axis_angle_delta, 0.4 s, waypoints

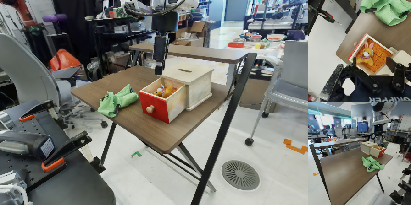R 635 -94 146, -25 0 -97, 74 64 -19, 78. Camera 305 -459 323, 54 67 -50, 74 -67 -9

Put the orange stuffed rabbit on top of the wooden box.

position: -1.8 0.1 -6.6; rotation: 0.22 0.50 0.84 3.7; gripper: 4.2
